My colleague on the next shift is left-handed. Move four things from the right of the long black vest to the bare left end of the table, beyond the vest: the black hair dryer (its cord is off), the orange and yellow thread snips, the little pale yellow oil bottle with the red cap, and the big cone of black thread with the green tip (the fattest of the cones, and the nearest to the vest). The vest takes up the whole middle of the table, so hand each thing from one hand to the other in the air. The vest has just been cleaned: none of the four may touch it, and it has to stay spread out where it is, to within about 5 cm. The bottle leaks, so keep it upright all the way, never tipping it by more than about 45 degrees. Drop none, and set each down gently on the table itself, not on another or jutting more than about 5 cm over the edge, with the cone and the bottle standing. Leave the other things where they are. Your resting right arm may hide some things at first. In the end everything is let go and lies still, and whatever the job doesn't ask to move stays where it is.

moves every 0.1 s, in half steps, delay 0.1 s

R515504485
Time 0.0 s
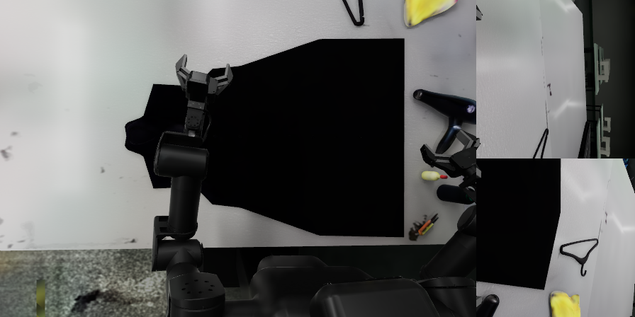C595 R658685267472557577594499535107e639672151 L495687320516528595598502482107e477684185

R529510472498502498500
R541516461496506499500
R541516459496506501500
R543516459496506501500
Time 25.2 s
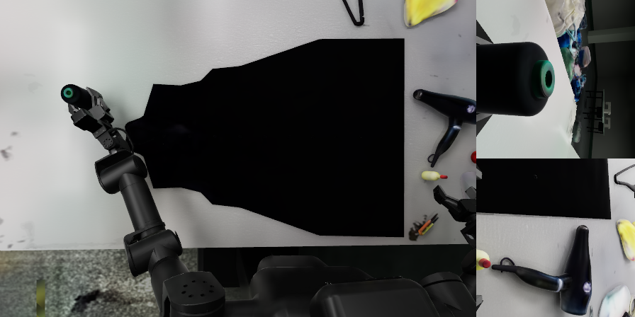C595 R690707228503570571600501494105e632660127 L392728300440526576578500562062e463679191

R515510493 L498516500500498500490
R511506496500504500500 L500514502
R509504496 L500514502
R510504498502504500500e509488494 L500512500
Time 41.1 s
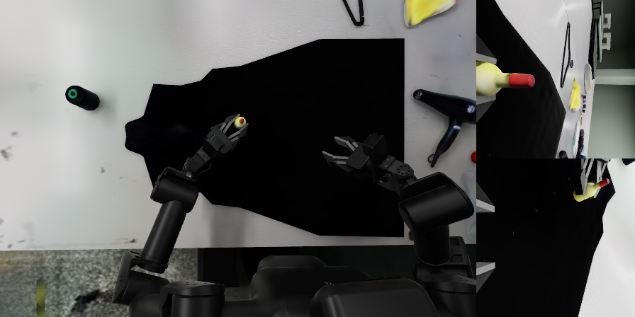C595 R587699257448576540570509571054e648670168 L520716279569526568570500429032e457675164

R554514463493522497500e496490438 L438502496500476500490
R554512465493524497506 L438502496500476500490
R552512463492524500500 L438500498500476500490
R552512463492522500506 L440500498500478498490
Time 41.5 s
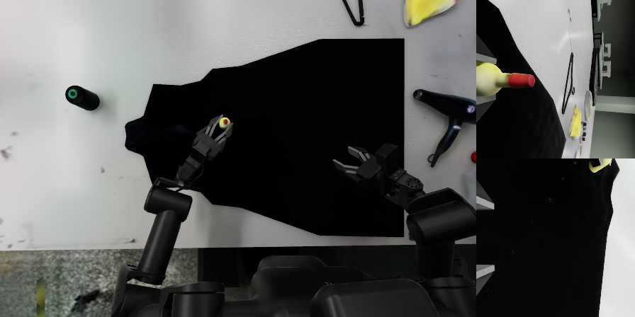C595 R597702250456578545580512559059e645669155 L508717279556526579581500442032e456673158

R553514461491522498500 L438500498500478498490
R551514461491522498506 L438502496500476500490
R554512463492524500500 L438500496500476500490
R554512463494524499505e484480448 L440500496500476500490
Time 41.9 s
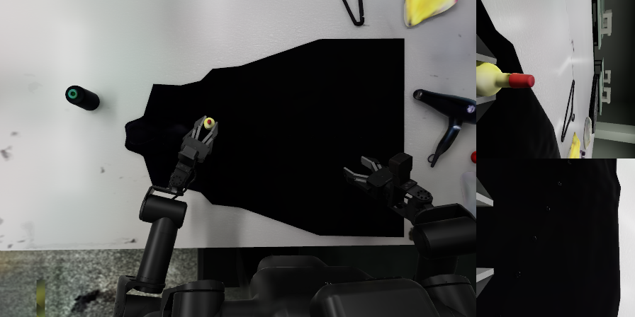C595 R607704243463580547588514545065e641667145 L495718279542527587590500456032e457672152

R551512461493524497500e486478452 L438500498502476500490
R556512462491522498505 L438500498502476500490
R554512463492522500500 L436504498500476500490
R554512463492522500506 L436502496500476500490
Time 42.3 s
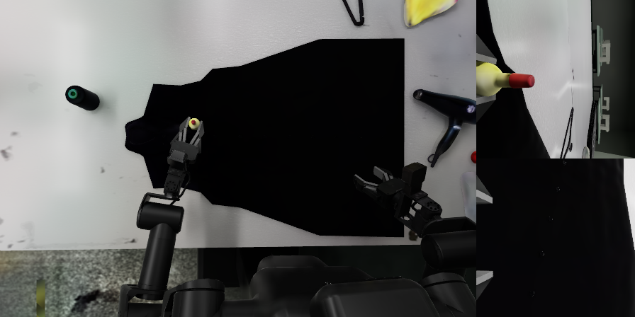C595 R618706236471583548594515530070e637664136 L483718278527526593596500472032e460672148

R551512461492524500505 L438502496500476498490
R552512463491524498506 L438502496500476498490
R551514461491522498500e484482471 L436504496500476500490
R554512463493522497505e490480471 L436504496500476500490
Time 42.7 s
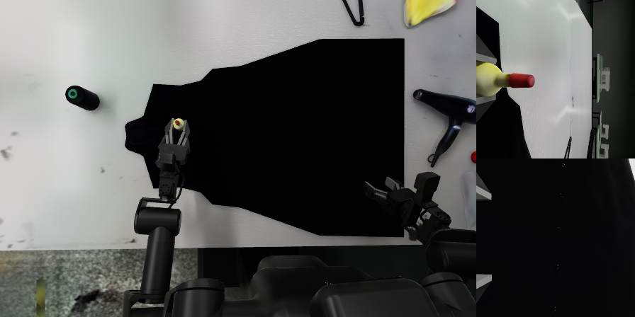C595 R627708230479585548598516514077e631663130 L471718278511526596599500489032e462672146

R560512462491524498500 L436502496500476500490
R554512463492524500506 L436502496500476500490
R552512463494524499500e486488482 L436504496500476500490
R552512463494522499506e493486483 L438504498500476500490
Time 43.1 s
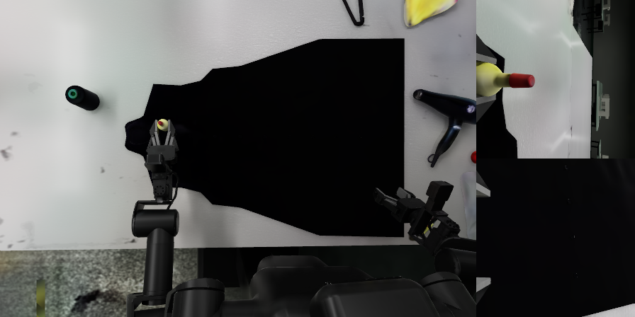C595 R638710223487587547599516497082e627661126 L458719277494526596600500506032e465673145

R557512460491522498500 L438502498500476500490
R554512463491524498505 L436500498500476500490e493500507
R552512465492524500500 L436500498500476500490e487500509
R550510466494522499506e499494494 L439500500500478500490
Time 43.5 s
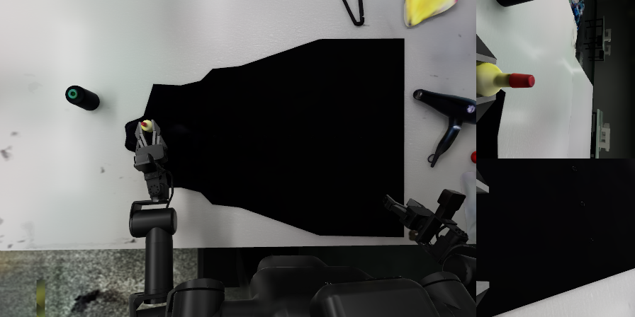C595 R648713215495590543597514481088e624660124 L445719277478526594597500523032e466674146

R552510465494522499500e505490493 L440502498500478500490
R557510460491524498506 L436502498500476500490
R556510462491522498500 L436502498500476500490
R551510467494522499505 L436500498502476500490e489504518
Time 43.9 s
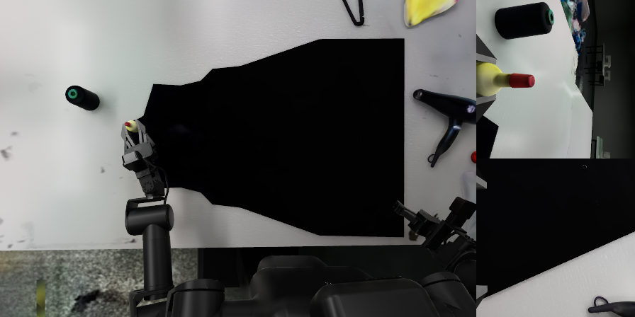C595 R658715208503592539593512465094e623660123 L433720276463526589592500539032e467675148

R552510463494524499500 L438500498502476500490e485502519
R554510463494522499506 L441500500500478500490
R554512465492522500500e516492499 L441500500500478500490
R552512465492522500505e518494500 L436500498500476500490
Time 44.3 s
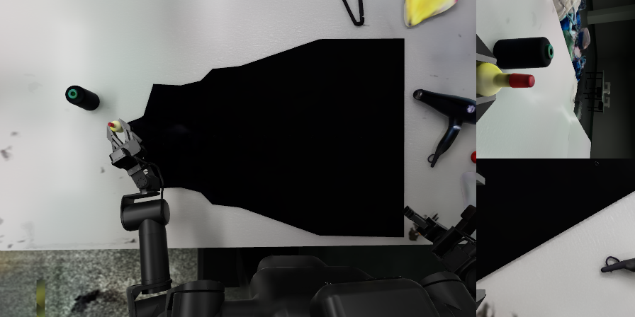C595 R668717201509594534586510450099e624660124 L421720276448526581584500554032e466676152

R556514464491522498500 L436502498500476500490
R552516465493522497500 L439506500502478500490
R549516470494522499500 L438510498502478500490e491506535
R548518466494524499500e515496503 L446522496500478500490e489506539
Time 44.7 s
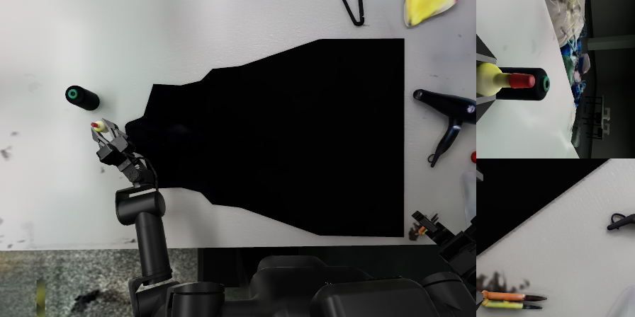C595 R679720194515595527577506436103e626660125 L408722275435526572574500567032e466678158

R549520468494522499500e518494500 L455530501500482500490
R530512478494512499500 L476524503500490500490
R525510483496510501500 L486524503
R526512485498512500500e519484492 L490530502500498500490
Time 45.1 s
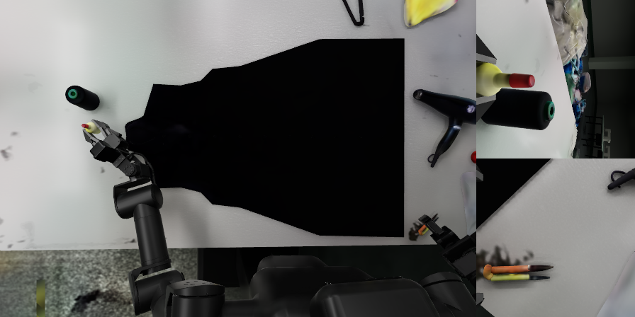C595 R686724189518596521568503427103e628660125 L401726275428526565567500574032e466680165

R527514482496512499500e522474486 L492536500500496498490
R519512482494506499500 L494522501
R514508487496506501500 L498516500e490498512
R514506489498506500500 L500514500e487496509
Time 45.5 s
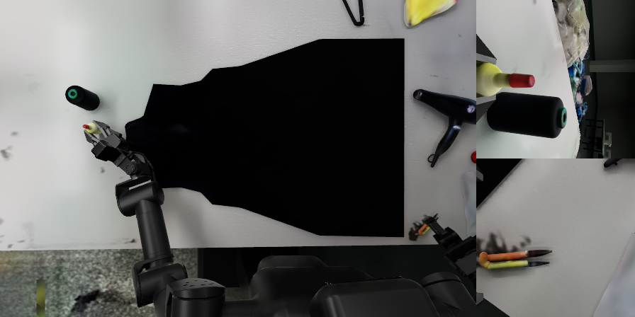C595 R691726186520596518563502422103e631657124 L399732275427526563566500576032e467681168

R513506493498506500500e521468482 L500514500
R511504496e526458476 L500510502
R507508484494502499500 L498508502
R506506489 L500508502
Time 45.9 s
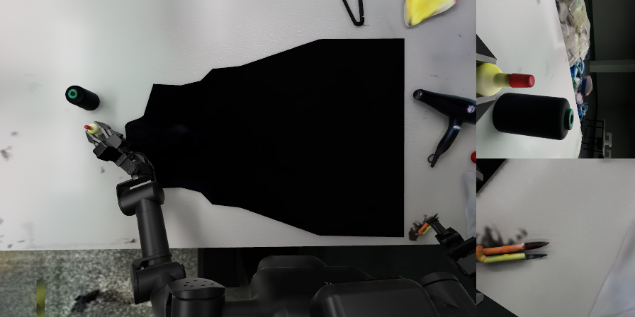C595 R693727185520596517559501420103e634653122 L399735275427526563566500575032e466680170

R509504494500502500500e516474489 L500508500
R509504496500504498500e520470488 L500508500
R504504489 L502508500
R499502496 L502508500e490496502
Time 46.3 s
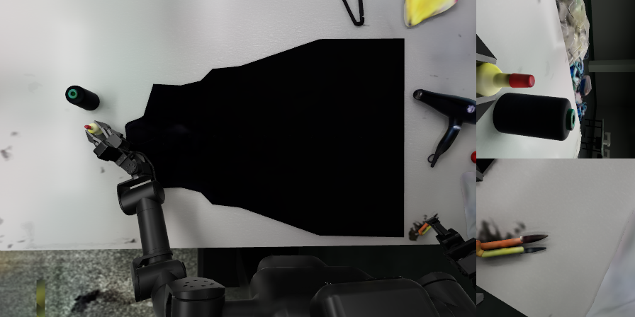C595 R694728184522596516557501418103e636650120 L399735275427526564566500575032e466681171

L504506497e490496500
L504508497
L504506497
L502506498
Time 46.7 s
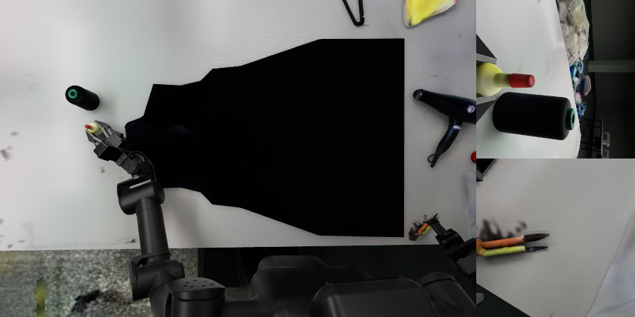C595 R694728184522596515557500418103e636649120 L399735275427525564566499575032e465680171

L502506498
L502506498
L502506498
R500518488498492502482 L502506498500500500529
R499536476498484502482 L502506498500500500529
R500526480498488500486 L502504498498500500525
R497526486500494500472 L497492505500500502508
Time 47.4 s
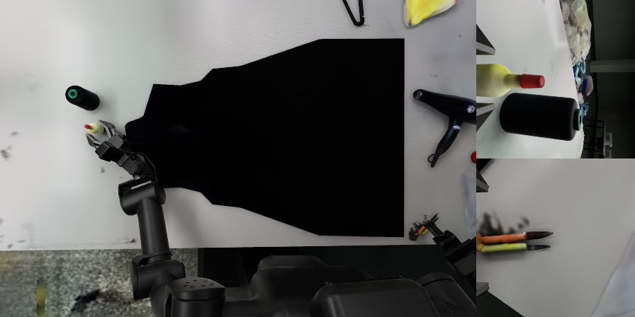C595 R695732181520597516562500422087e637647119 L400737274427527563566500575055e465680171

R503528493500494500475 L496492503
R500532492498494500482 L498494502
R501522496
R500518498500498500483
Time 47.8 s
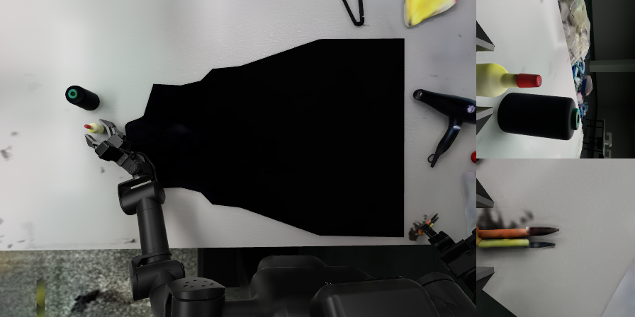C595 R695737180519597517566500425062e638646119 L399737275427526563566500575059e465680171

R502516502500498500483e511494502
R503514504500498500488e511494502
R500512500
R500512500 Le490496500
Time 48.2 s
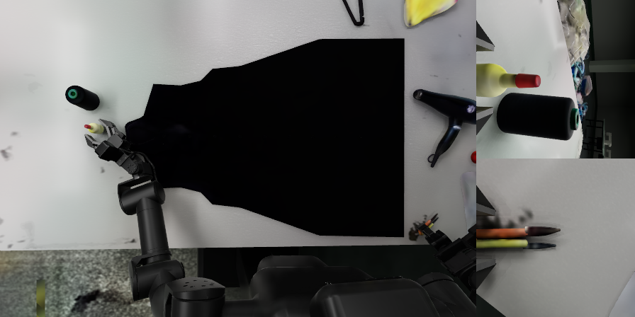C595 R695740180519597517567500425046e639646120 L399736275427526563566500575059e465680171

R502510502 Le488496500
R503510505
R503506505 L501506496
R501504504 L499504496
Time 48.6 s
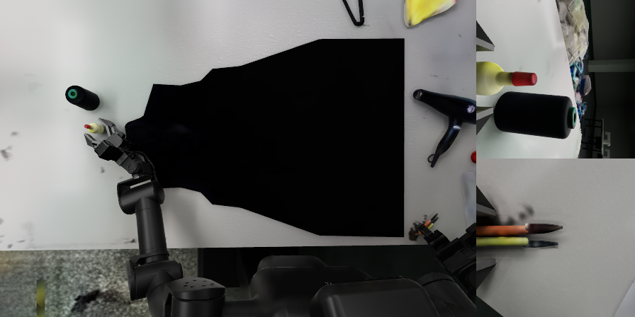C595 R696742179519597516567499425045e640646120 L399736275427526564566500575059e464680172

R499502504
hold
hold
hold
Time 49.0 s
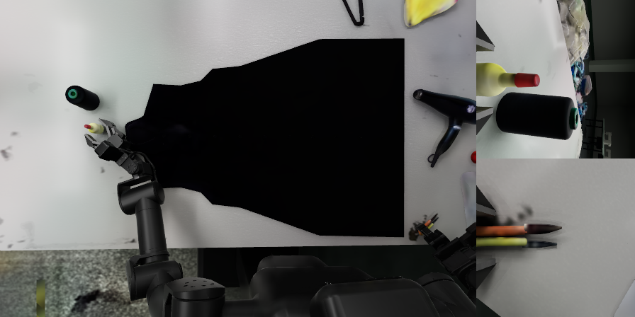C595 R696742179519597517567499425045e640646120 L399736275427526563566500575059e464680171

hold
hold
hold
hold
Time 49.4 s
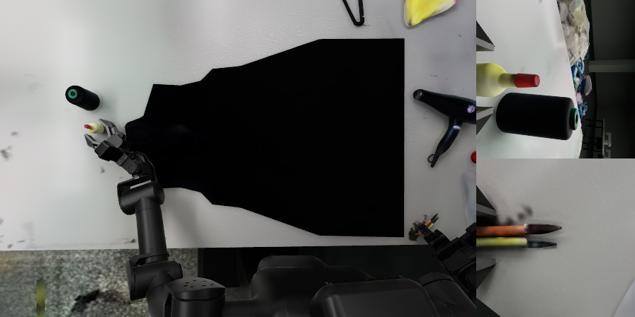C595 R696742179519597517567499425045e640646120 L399736275427526563566500575059e464680171

hold
R498500502
R498496502
R498496502502500500460
R500498502502500500460
R500500500500500500466
R498502498500500502476
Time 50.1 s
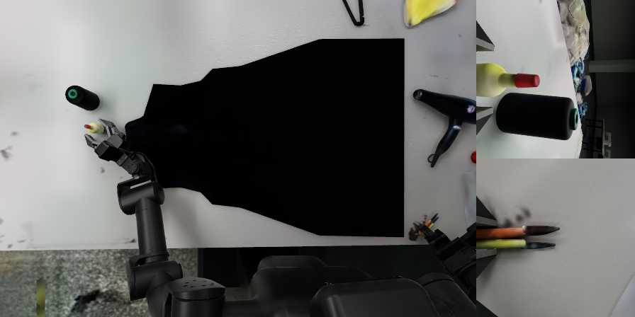C595 R696742180520597517567500426025e640646120 L399736275427526563566500575059e464680171

R498502498500500502476
R498502498500500500476
R496474499 L516486487
R494448501500500502490 L531470473
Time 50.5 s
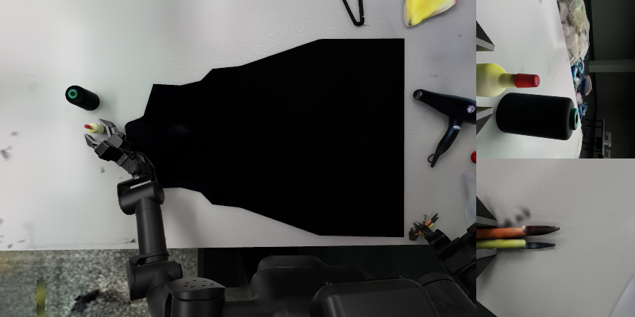C595 R696741180519597517567500426025e640645120 L400736274427526563565500576059e463679170

R475426519510490508490 L554454463502506498500
R452418536517482513490 L565442458501510496500
R446432535517482513490 L559448470503514493500
R451446532517484513490 L550458486502518491500
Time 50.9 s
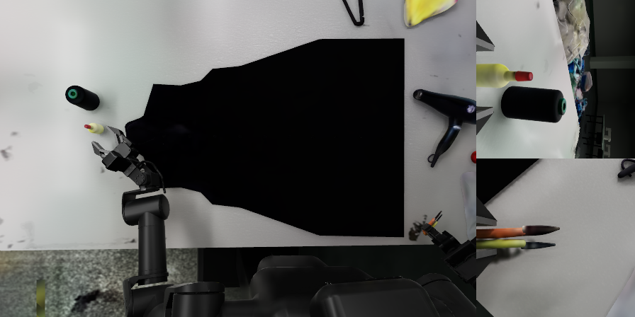C595 R688727185510596526572511432025e639640116 L410727268430527566568498573059e462676156

R451454530517484513490 L545464491502520491500
R453454530515484511490 L546462495502522491500
R453454530515486511490 L546464497502522489500
R457458529515486511490 L540466498502522491500
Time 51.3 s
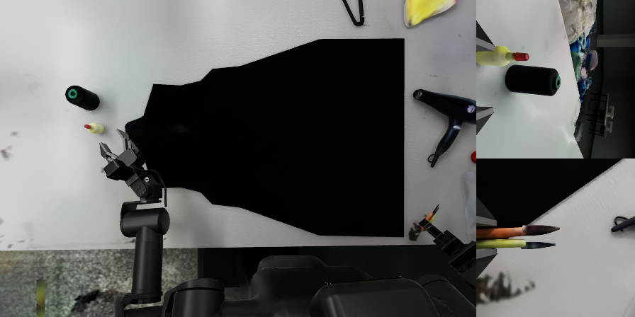C595 R678718192497593538577526442025e639635114 L420720266442530576578492562059e458670146

R458464527515486511490 L545466499504524489500
R458466527513486512490 L551464500504526487500
R459468529512488510490 L553464500504528489500
R455472531514486509490 L553466500504526489500
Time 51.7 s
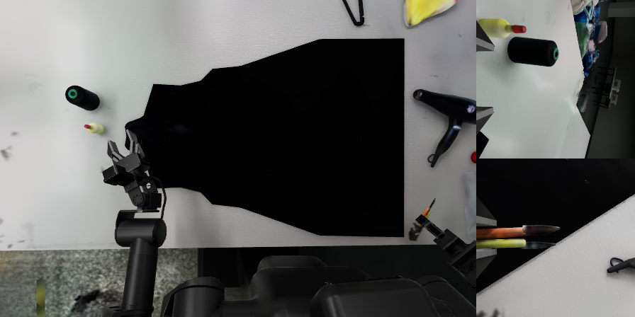C595 R669711198485588546580538453025e639632113 L429713266460532586586483547059e454663140

R453476532515486511490 L551472500502524489500
R453482532513488512490 L551474502504526489500
R452486534512488510490 L552480504504526489505
R449488539514486509490 L552482504502524489505e494486491
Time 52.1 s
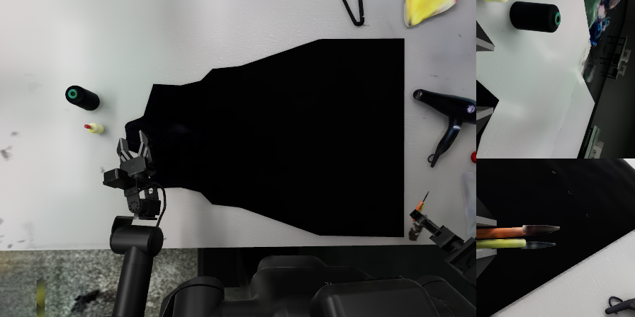C595 R660707204474582552580548464025e639632113 L440708267479533592592474530060e450657137

R449492539515486511490 L556484505502524489506e495490495
R449492539515486511490 L554486506504522489500
R449494539515486511490 L556490505504524489505
R446494537515486511490 L558492505504524489500
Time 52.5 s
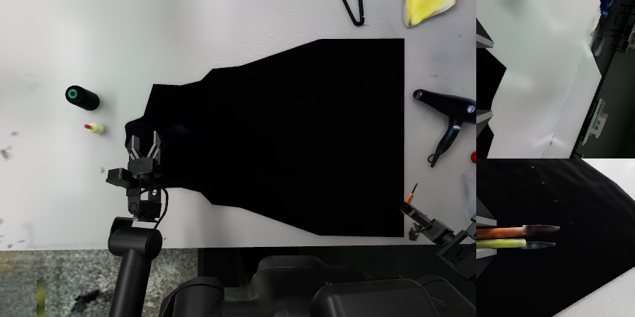C595 R650705211463574556578557476025e640635114 L451705268497532595593466514066e448655136

R446494537515486511490 L558492505502524489505
R447492539515486511490 L558492507502524489500
R449492539515486511490 L556490507504524489505
R449492539514488509490 L558492507504524487500
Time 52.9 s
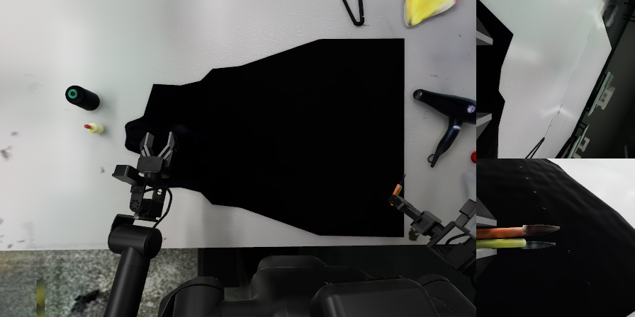C595 R639704218452565559575565489025e641638116 L463703269516529594591459497071e445654138

R448492537514488509490 L556494507504524489505
R446492537516486511490 L556492507504524489500
R446492537516486511490 L556492507502524489505
R448492537515486511490 L556492507502524489500
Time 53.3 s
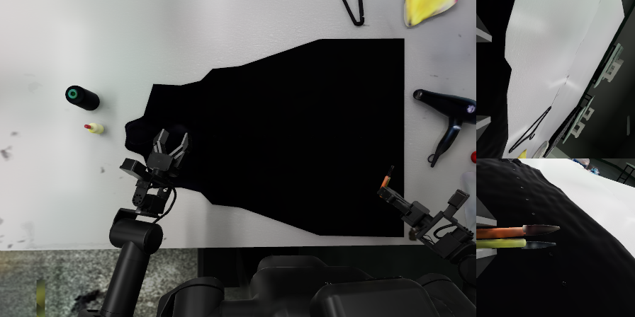C595 R629703225442555560571571503025e642643120 L475702270534525591585451481076e443655142

R450492536513486512490 L556492507504524489500e498516523
R451494538515488511490 L556492507504524489500e503518524
R449494539515488511490 L555490507504522489505
R448492537515486511490 L555490507504524489505
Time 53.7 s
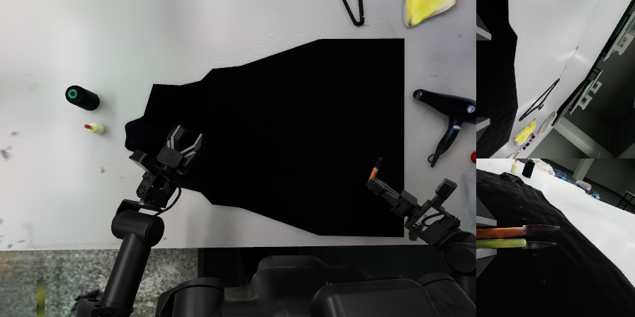C595 R619702232433545559564575516025e644648124 L486701270551519584577446466079e442657147

R448492537515486511490 L556492507504524489506
R448492537515486511490 L555492509504524489500
R448492537515486511490 L557492509504524489505
R451492538515488511490 L555490509504524489500
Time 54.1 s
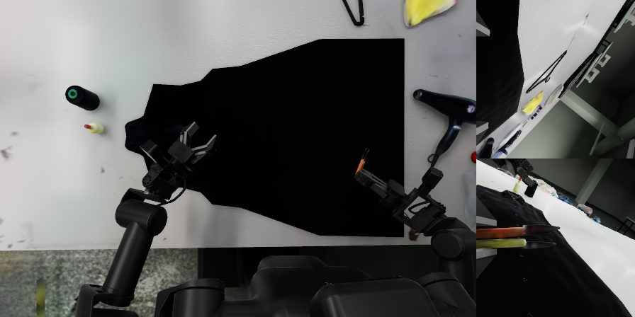C595 R609701238424534556555578529025e646654131 L497699271566512574565441452086e441660153

R450492536515488511490 L556490507504524489505
R450492536515486511490 L556490507504524489500
R448492537515486511490 L556490507502524489505
R449492539515488511490e489540545 L555490509504524487500
